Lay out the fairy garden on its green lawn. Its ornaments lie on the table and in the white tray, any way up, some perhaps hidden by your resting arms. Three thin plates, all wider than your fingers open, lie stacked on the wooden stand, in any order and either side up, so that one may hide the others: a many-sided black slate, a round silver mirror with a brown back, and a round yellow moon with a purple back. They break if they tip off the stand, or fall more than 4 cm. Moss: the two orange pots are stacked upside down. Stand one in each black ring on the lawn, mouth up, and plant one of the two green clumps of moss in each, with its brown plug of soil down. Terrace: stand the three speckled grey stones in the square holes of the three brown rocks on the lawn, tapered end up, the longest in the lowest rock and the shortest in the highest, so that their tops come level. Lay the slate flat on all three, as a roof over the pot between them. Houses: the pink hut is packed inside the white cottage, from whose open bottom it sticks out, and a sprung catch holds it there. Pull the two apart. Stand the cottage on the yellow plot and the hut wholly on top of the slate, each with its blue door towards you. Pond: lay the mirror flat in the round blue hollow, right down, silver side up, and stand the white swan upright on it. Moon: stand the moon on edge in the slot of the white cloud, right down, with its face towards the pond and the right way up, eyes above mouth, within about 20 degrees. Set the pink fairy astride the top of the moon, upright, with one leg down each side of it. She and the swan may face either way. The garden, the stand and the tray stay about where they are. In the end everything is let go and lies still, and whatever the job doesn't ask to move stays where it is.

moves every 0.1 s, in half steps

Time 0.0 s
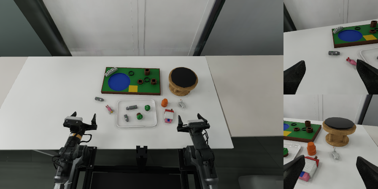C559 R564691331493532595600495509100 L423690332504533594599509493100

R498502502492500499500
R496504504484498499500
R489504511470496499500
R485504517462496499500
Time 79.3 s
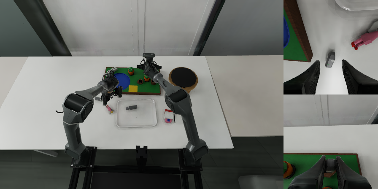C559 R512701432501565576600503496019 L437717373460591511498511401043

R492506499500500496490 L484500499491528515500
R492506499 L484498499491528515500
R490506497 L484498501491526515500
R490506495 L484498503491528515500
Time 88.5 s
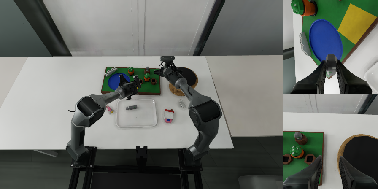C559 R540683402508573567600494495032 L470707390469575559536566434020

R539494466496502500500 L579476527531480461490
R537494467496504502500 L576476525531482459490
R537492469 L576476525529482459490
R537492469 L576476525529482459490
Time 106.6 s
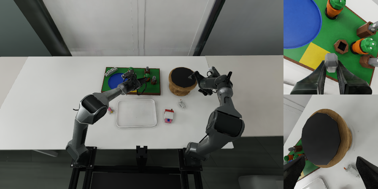C559 R581687382475579556564557449099 L491709396504583556587469539020

R505506506496504520500 L510480547531532529490
R506506505496506520500 L514478547531532529490
R506506505498506520500 L514478547531532529490
R504506504498506520500 L514476545531532529490
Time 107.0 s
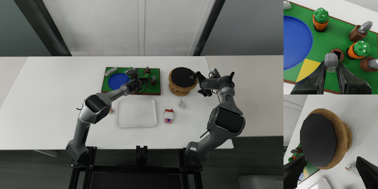C559 R582690383470578555556561444099 L492708402502575567596481519020

R502500504499502514500 L511480535522524520490
R502498504499502514500 L513482531520520518490
R502498504499502514500 L513484529519520516490
R502498504501502514500 L510486527519520516490
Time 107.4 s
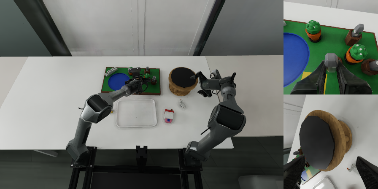C559 R583692383466577555550564441099 L494707406502568573599490506020

R500498504501502512500 L512492521513516513490
R500498504501500512500 L509500515509510509490
R500498502499502512500 L509506511507508507490
R502498502499502512500 L511504511507508507490
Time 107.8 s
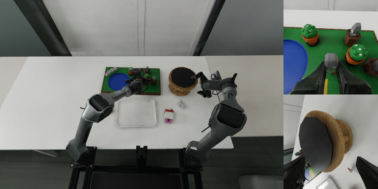C559 R584693384464575555545566440099 L495709408502566575600497500020

R500494502501500510500 L511498509506508505490
R498492502503500506500 L509492507506504501490
R498490502 L507488507506504499490
R498490502 L505488508
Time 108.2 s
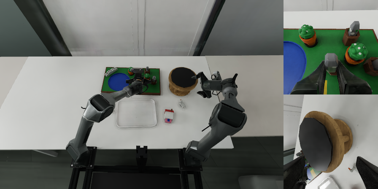C559 R584693384462575555543566439099 L495710408502565576600498498020

R498490502 L505488506
R498490502 L503490506
R498492500 L500492504
R498494500 L500492504
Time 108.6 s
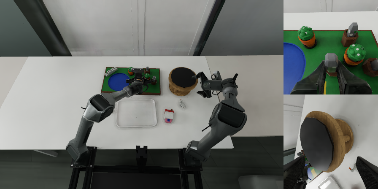C559 R584693384462574555543567440099 L496709409503564577600498497020

R500496500 L500494502
R500496500 L500496502
L502496500
L500496500
L500496500
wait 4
L504500500
L506504499
L508506499498500500490
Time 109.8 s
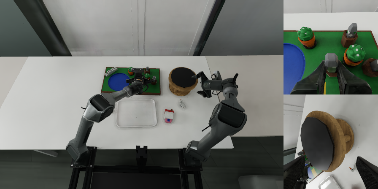C559 R584692384461574555543568440099 L496709409504564577600498497020

L508510499
L508518499
L504526498496502504490
L502532498494500505490
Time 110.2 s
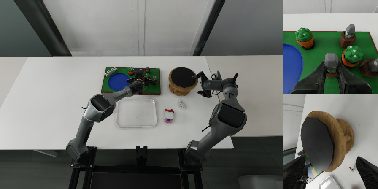C559 R584692384461574555543568440099 L497709409504564577600497497020

L502532500494500505490
L502530500496500504490
L502530500
L500526498
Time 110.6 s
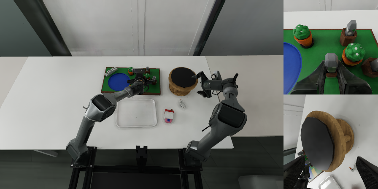C559 R584692384461574555543568440099 L497712409504564576600498497020

L500520500
L500516498
L500516498
L500516498
L500516498
